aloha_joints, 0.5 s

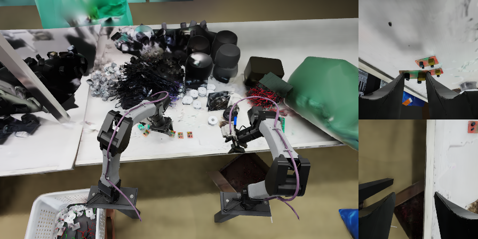R joints 0 83 65 -79 -44 -102, 217 -215 154, -10 69 -71, 99 16 2, 54. L joints -27 117 86 -54 10 -104, 332 67 56, -2 -19 -98, 97 -24 3, 29. Camera -173 14 1003, 53 0 -85, 4 -100 2
[-0.475, 2.044, 1.497, -0.951, 0.176, -1.808, 0.34, 0.007, 1.451, 1.128, -1.381, -0.767, -1.789, 0.62]

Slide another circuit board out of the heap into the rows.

[-0.479, 2.048, 1.406, -0.842, 0.153, -2.034, 0.20, 0.007, 1.451, 1.128, -1.381, -0.767, -1.789, 0.62]
